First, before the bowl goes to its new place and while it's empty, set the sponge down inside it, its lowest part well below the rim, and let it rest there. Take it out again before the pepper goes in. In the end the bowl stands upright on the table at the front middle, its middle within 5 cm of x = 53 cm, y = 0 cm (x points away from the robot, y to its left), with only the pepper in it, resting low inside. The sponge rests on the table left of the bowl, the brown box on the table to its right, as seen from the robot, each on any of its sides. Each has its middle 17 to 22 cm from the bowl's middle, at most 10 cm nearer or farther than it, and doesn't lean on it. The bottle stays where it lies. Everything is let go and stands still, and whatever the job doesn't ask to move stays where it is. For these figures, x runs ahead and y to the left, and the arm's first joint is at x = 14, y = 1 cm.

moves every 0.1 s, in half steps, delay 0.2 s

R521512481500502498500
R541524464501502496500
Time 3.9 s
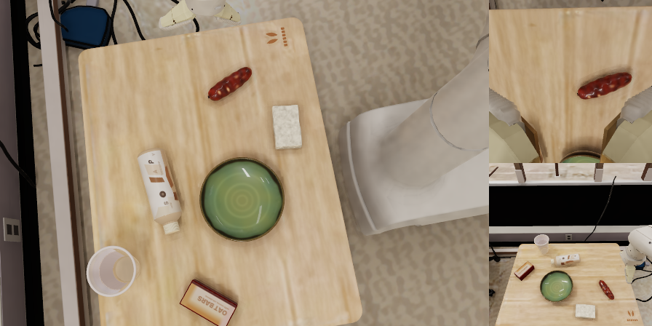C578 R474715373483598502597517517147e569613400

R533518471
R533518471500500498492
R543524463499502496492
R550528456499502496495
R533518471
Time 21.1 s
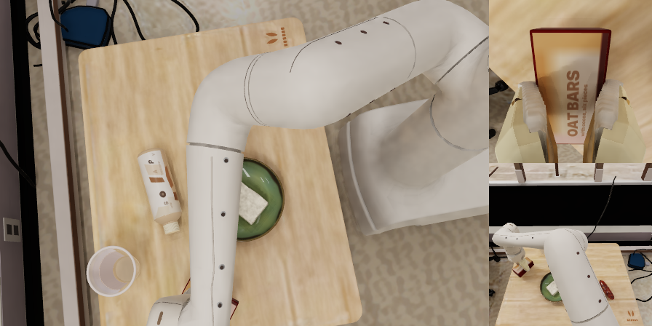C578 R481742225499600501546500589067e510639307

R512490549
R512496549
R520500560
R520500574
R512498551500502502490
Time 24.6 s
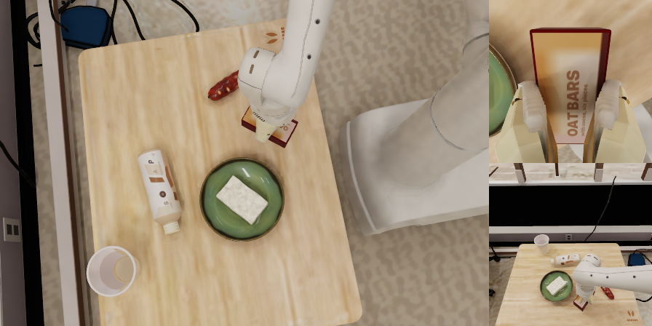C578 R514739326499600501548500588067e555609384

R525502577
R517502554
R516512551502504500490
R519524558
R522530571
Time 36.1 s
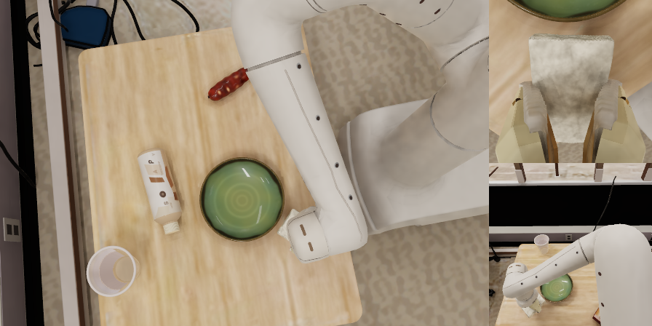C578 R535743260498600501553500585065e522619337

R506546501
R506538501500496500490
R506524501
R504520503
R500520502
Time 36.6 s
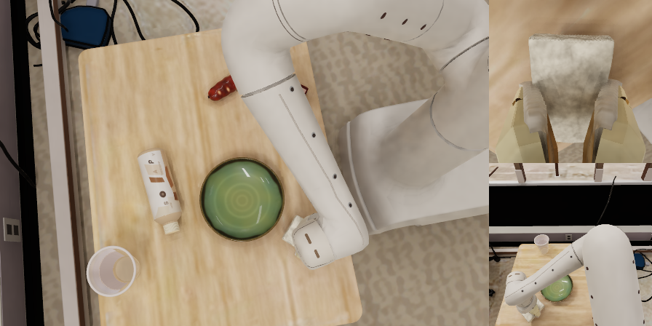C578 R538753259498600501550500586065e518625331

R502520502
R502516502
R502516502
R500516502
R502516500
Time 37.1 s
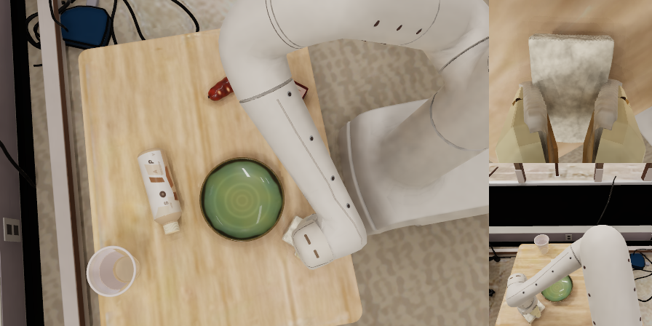C578 R538757259498600501550500586065e516627329

R502514500
R502510502502500498540
R502506502502500500540
R500504500500500500529
R500504500500498500509
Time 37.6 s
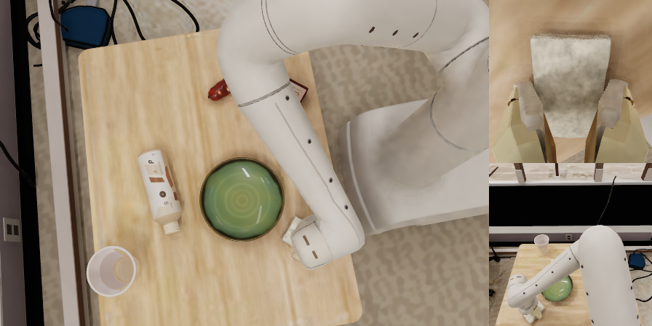C578 R538759259499600501550500586085e515629328

hold
hold
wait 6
R500468502
R500438502
R481412517489492502492
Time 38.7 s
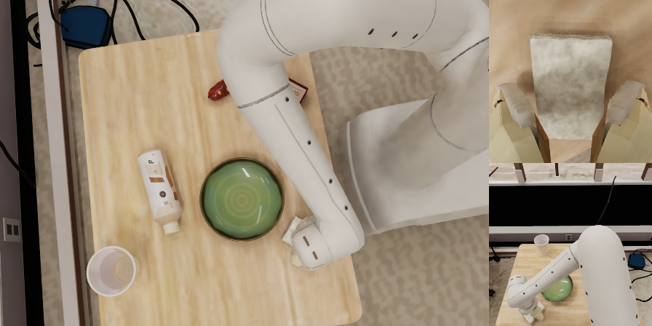C578 R538759259499600502550499587104e516628329

R466404533481482505492
R452432553481484507487
R452464557483488505491
R455480563485490504495
R471486540491494503500
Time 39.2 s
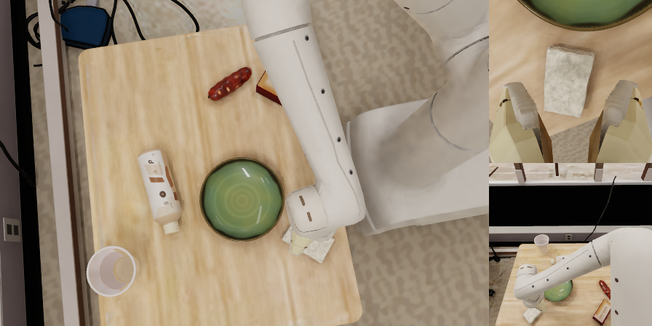C578 R532742266497599490538511592091e527616348

R471494540491494503490
R463498549486486502490
R452498567486490502495
R466498545491496503500
R469498541491496503491
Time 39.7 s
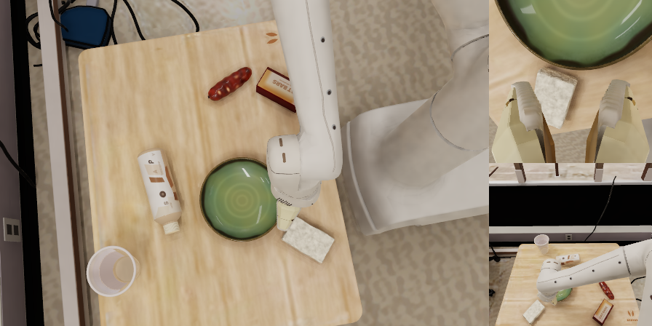C578 R523740277497597478525522594079e536614366

R461498548487488502491
R452500565486490502495
R468502543492496501500
R471502542492496501490
R464498547486486502490
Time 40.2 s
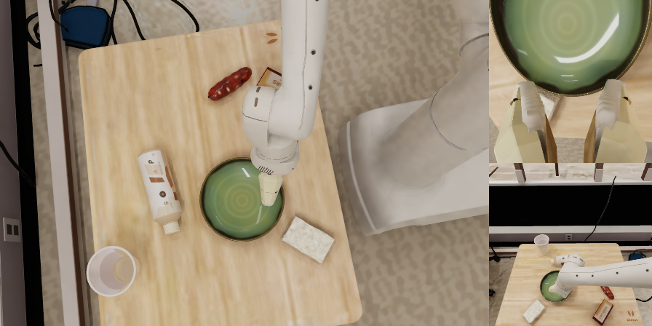C578 R514739289497595468515532593070e544616380

R452500565486488502495
R468502543490496500500
R473502538490496500491
R469502539489490502491
R468504543490494500495
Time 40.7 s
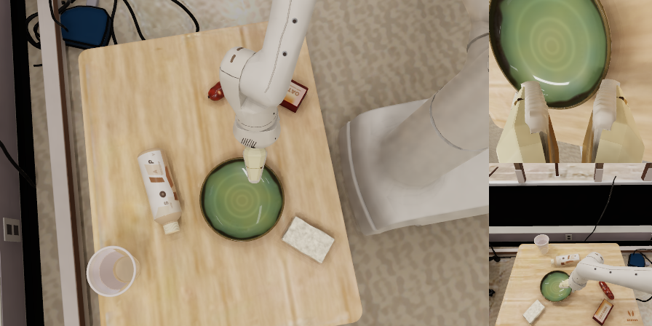C578 R505739300500591458504542591059e549621391

R476502534492496501500
R484502524
R487506516496498499494
R487508514494494499494
R487510514494496499500
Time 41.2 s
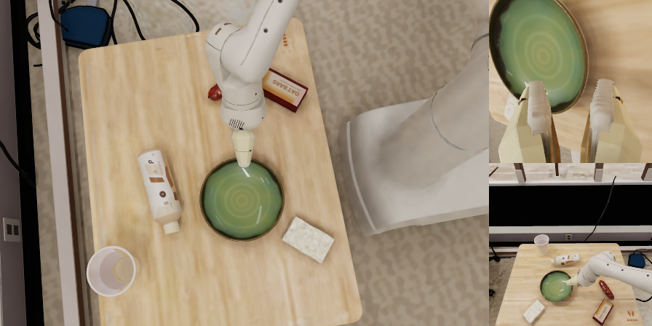C578 R499740308501588452497548588051e552627397

R490508510
R492506509498500500500
R492504509496498501500
R494506509
R495506507498498500500
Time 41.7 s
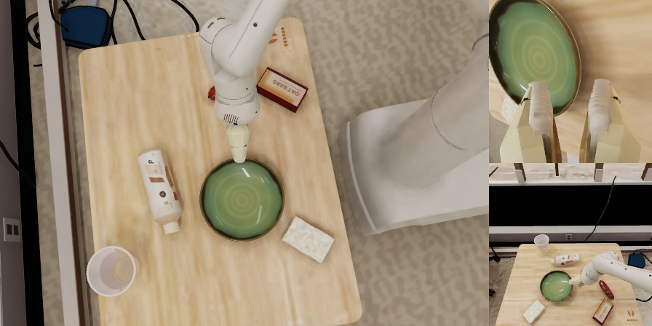C578 R497742310502586449494551586047e551631400

R493504505
R495502503
hold
hold
hold
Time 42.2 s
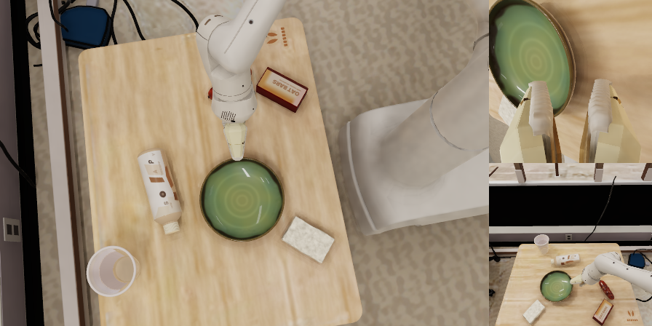C578 R495743311503585448493552585047e550633401

R502518488
R506540477
R509550469
R507548471
R504538474
R505530481
R504516490498500500460
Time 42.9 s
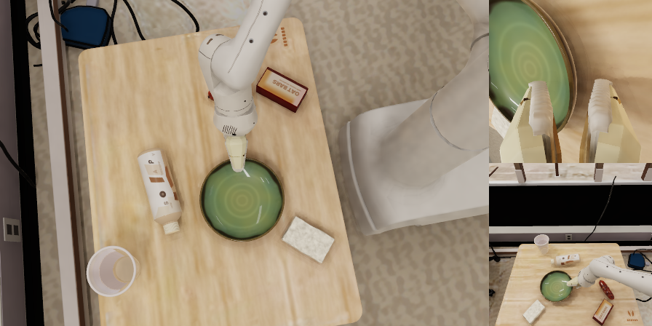C578 R496752306503585448493552585047e545637399

R503506496498500500460
R500500500500500500468
R500498500500500500488
R500498498500500500489
R498498500500500500489
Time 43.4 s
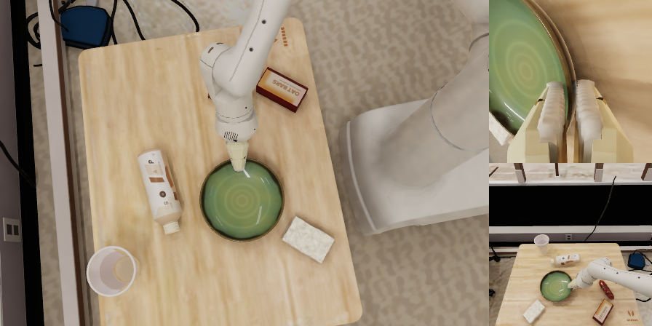C578 R496755304503585448493552585013e542639398

R498474500
R498452500
R495432495
R495428495
R493452495
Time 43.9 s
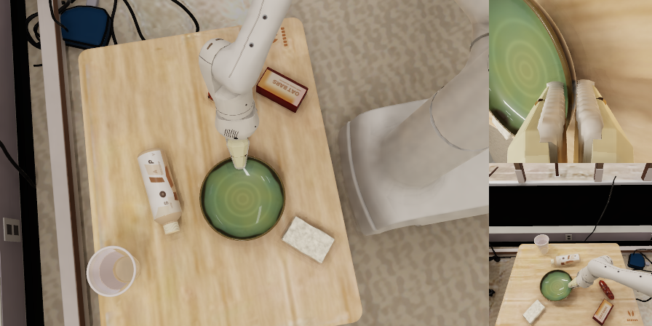C578 R497750304504585448493552585013e544637398

R492480497
R498494498
R499494496
R499494496
R499494496
R498496498
hold
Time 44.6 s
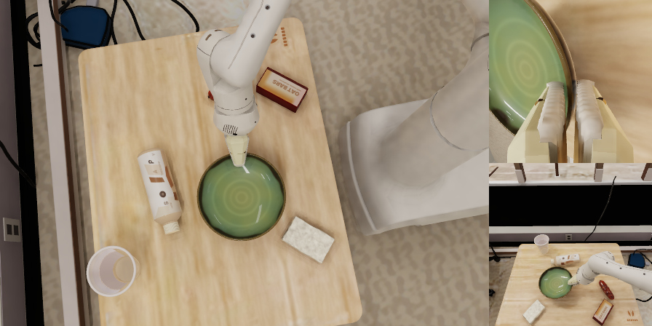C578 R497743304504585448493552585013e548632398

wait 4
R517500519
R536502539
R547504557
R549504557
R546504552
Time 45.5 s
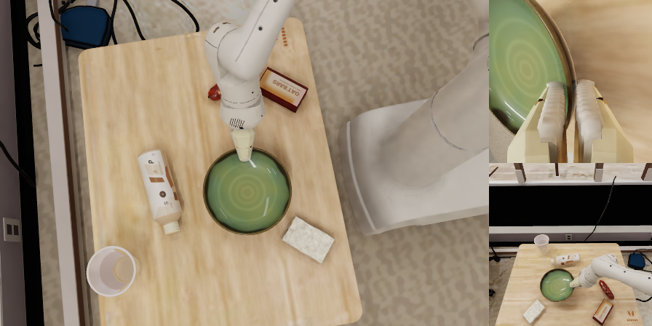C578 R501743309503585448492553585013e552631401

R546508552
R546512550
R543512548
R533520534
R522528524
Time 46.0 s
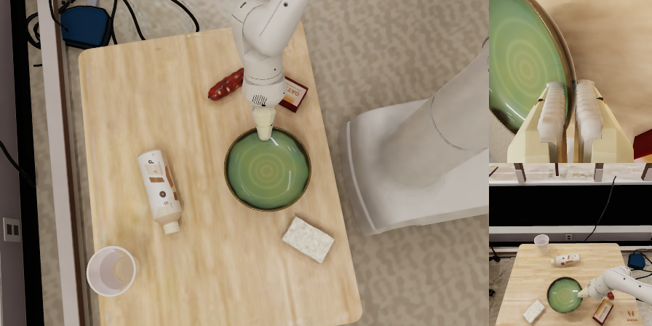C578 R512744322503585448492552585013e565630408

R519532518
R517528517
R510524510
R505522505
R506520503
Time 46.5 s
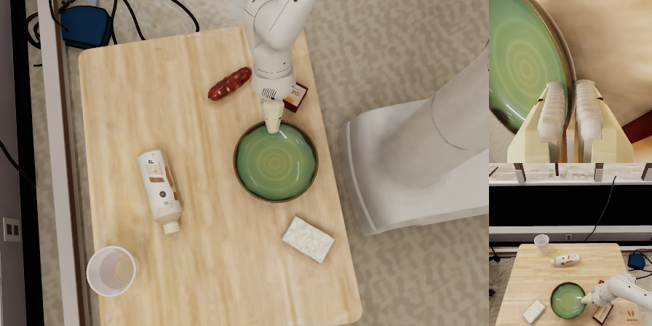C578 R517749326503585447493553585013e569631412

R506518501
R506518501
R504518501
R506518501
R504514501
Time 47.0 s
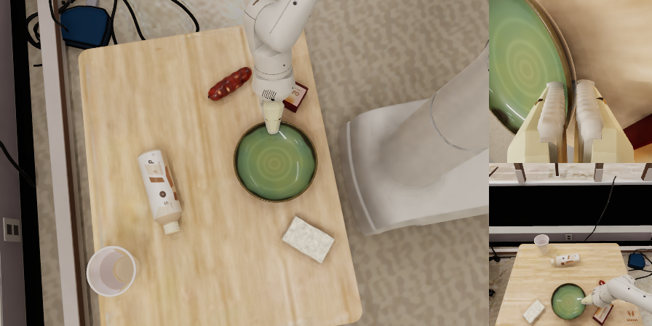C578 R517753327503585447493553585013e568633412

R504510501500500498533
R504508501500500498533
R506508503500500498524
R508508503500498498506
R508508503
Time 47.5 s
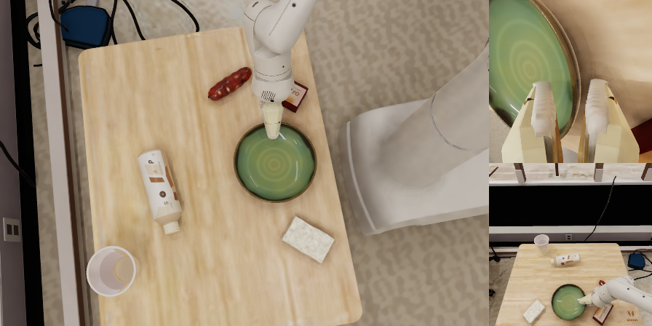C578 R516754326502585447493553585041e567634412

R506506503
R504504503
R504502503
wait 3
R498474510
R495448519
R472444534509494506505
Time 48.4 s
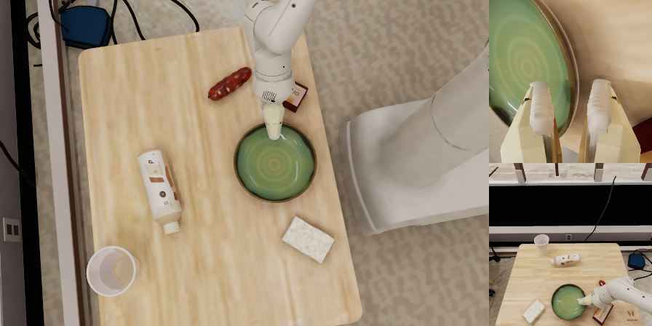C578 R518754327504585447493553585044e567634412

R462458542517486509505
R452474545520478512509
R450484546524476512507
R448490546525476510510
R448494544525474510507
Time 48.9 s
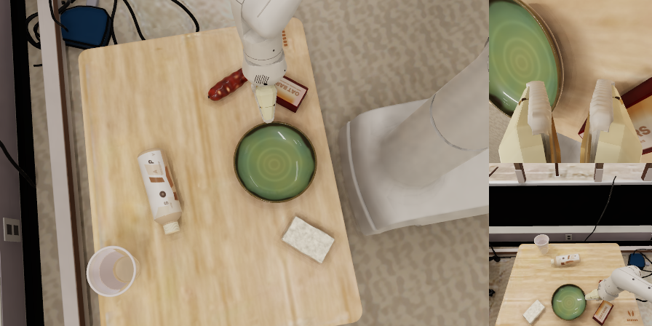C578 R511745337505591459480541589053e569627409

R448498544525474510510
R448498542524476512507
R467496525515486509500
R472498520511488506508
R469502527515484507507
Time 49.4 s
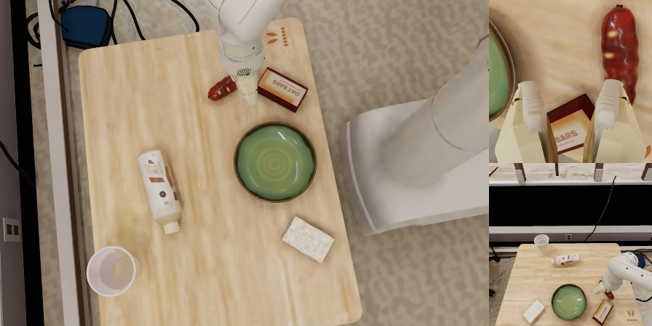C578 R500745348504598480457520588067e561623403

R469502525515486507500
R479498515510492504500
R482502511508492503507
R482506511508492503507
R486506510506492503500
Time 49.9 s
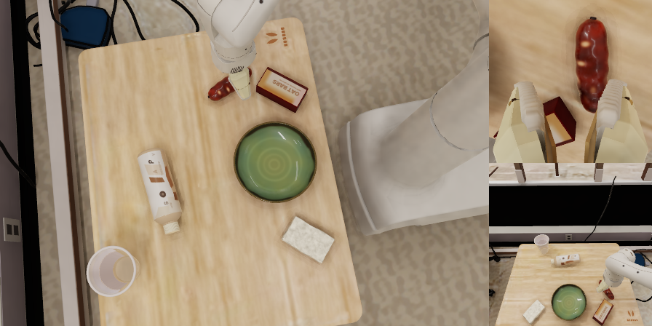C578 R494746354501600491448508585075e558622400

R488506508506494503500
R491506507506496503500
R493506503504496501500
R493504505504496501500
R491504507504494503500
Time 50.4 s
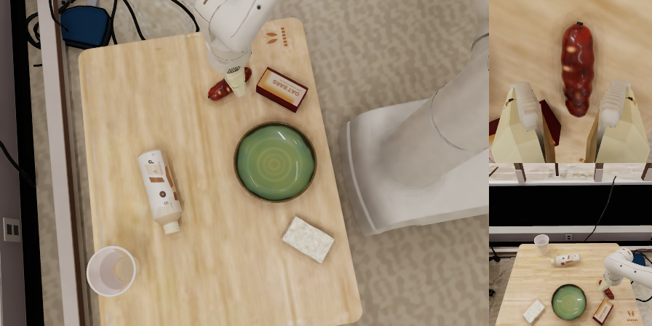C578 R491748356499600496443502582080e555622399

R491504505504496503500
R496502501
hold
hold
hold
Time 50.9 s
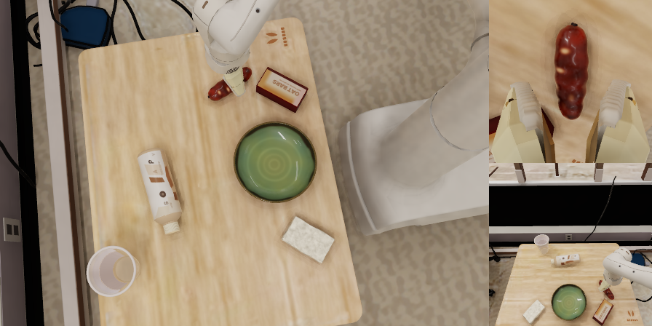C578 R490749357498600499440500580080e554623398

R500520500
R500540500
R502550498
R502546498
R502538498
R502530498
R500516498500500500460
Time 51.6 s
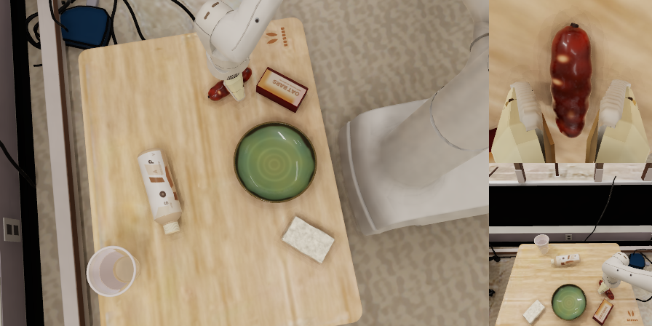C578 R490758358498600499440499580080e550627398

R500506500500500500460
R498502500500500500460
R498502500500500500475
R498500500500500500478
R500500500500500500479
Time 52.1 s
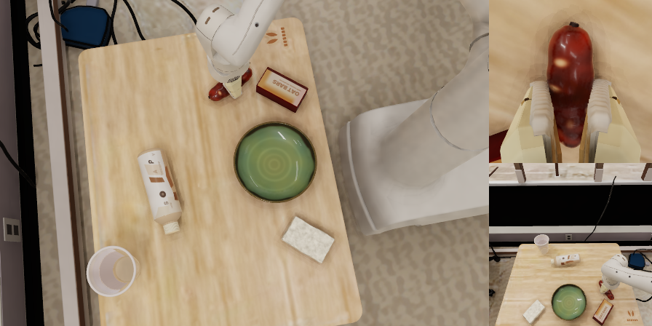C578 R490761357498600499441499580045e549629398

R500500500500500500479
R500472500
R500444500
R496422499
R496418499
R496448499
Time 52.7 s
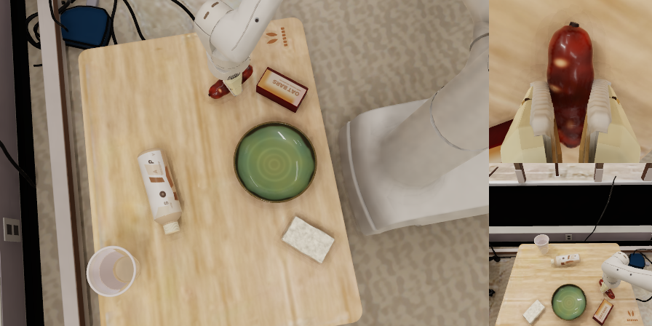C578 R490754357499600499440500580044e551626398

R496478501
R500496500
R500496500
R500496500
R500496500
R500496500
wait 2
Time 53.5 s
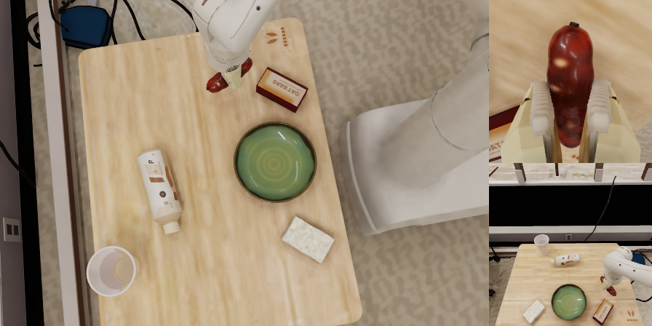C578 R490746357498600499440499580044e555621397

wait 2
R513490474
R527480450
R521484459
R521494459
R531500447
R534498433
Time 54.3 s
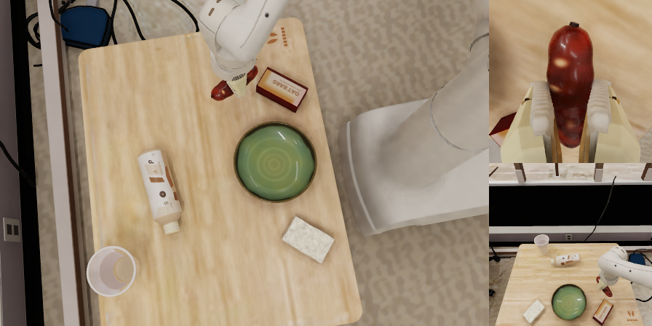C578 R494743350498600499441499581044e556618395

R522498455
R522498455
R530500444
R534500431
R522500455
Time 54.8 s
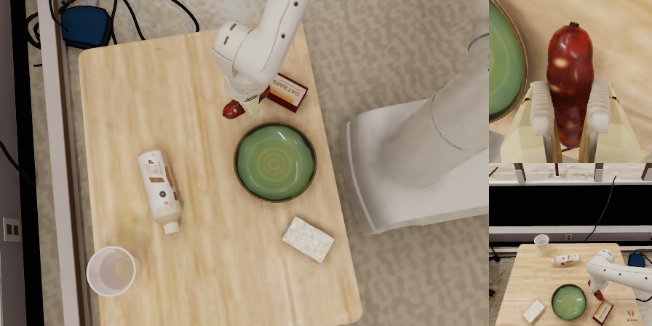C578 R501743338498600499442500581044e554617392

R522500455
R530502444
R536500431
R524500455
R524506457
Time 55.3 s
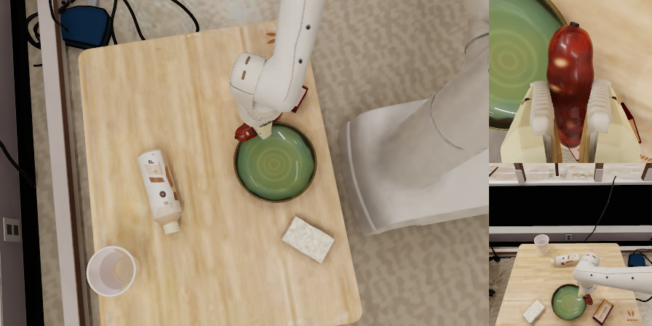C578 R509743324498600499442500581044e549616386

R529512446
R535514435
R523512459
R517524470
R517534474
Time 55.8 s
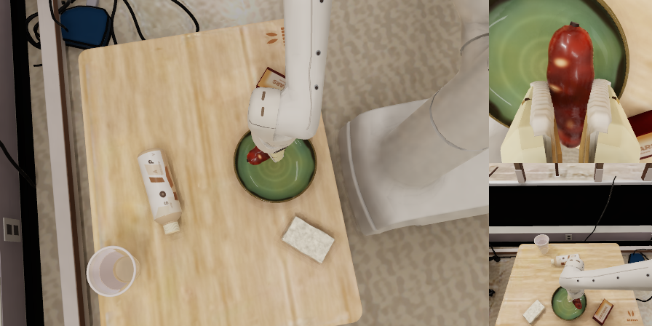C578 R516744311498600499441499581044e543617380

R519534473
R514528478
R511518486
R507518493
R503520496
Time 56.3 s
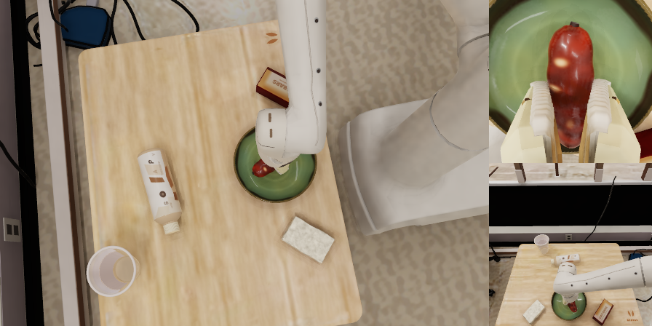C578 R519751306498600499441499581044e537621376

R502520498
R502518500
R502516500
R504516501
R504514501
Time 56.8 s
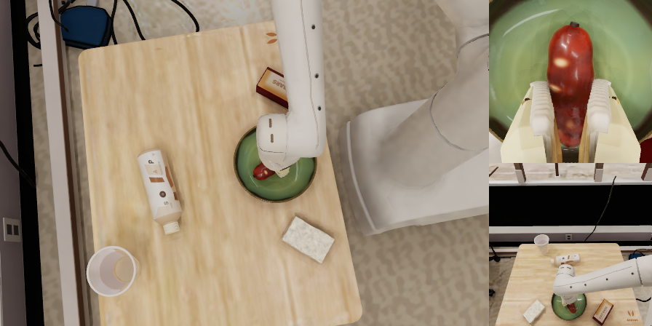C578 R519754305498600499441499580044e534624374

R502514500
R502510500
R502508500500498500527
R502504500500498500527
R502504500500500500520
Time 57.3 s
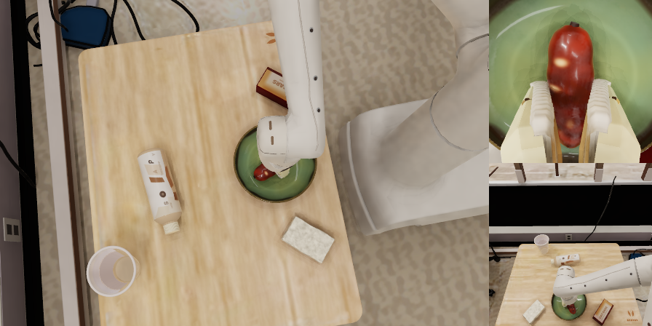C578 R519756305498600499441499580047e533625374

R502504500
hold
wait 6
R500468500
R500436500
R487400504500500502512
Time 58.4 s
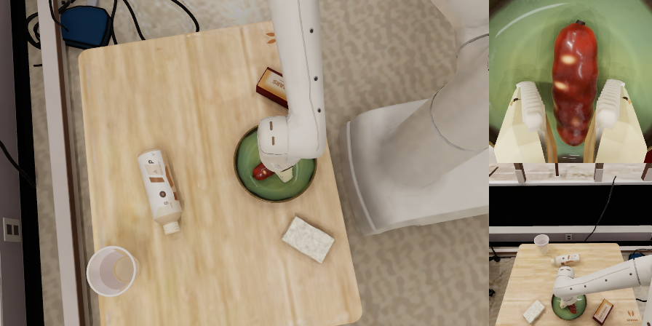C578 R520756305498600499440500580070e534624374

R482386509500500502512
R468384521500502502523
R460390532500502502517
R457406535500502502522
R459420538500504502514
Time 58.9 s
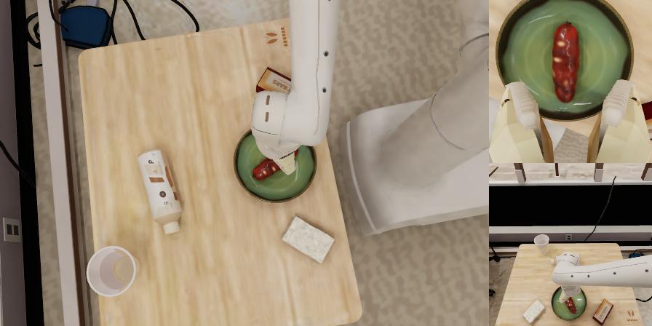C578 R517732308499600500439500579092e548612378

R476456524500504502507
R490484509
hold
hold
hold
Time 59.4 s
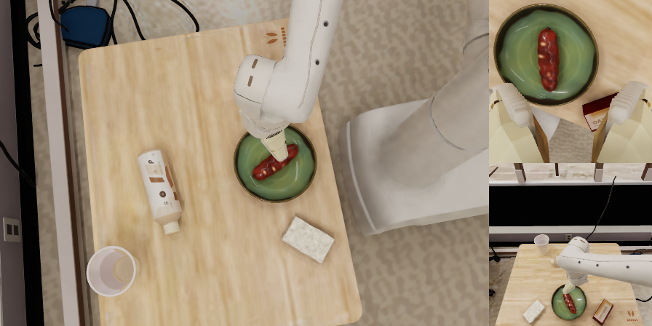C578 R510720313498600499440499580110e557606381

hold
hold
hold
hold
hold
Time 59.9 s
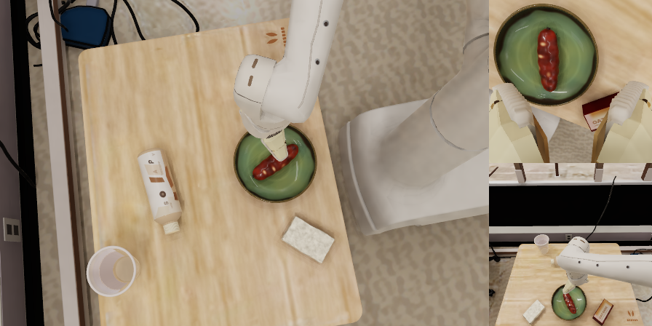C578 R510719313498600499440499580110e557606381

hold
hold
hold
hold
hold
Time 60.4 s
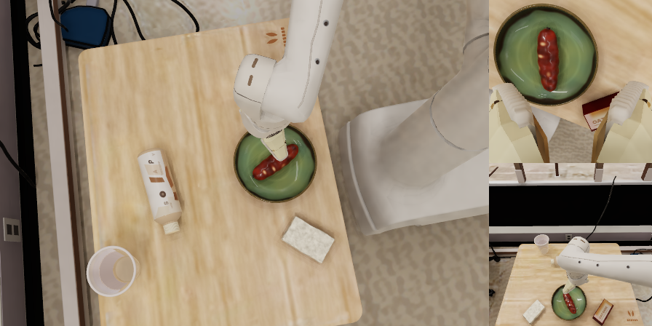C578 R510719313498600499440499580110e557606381

done
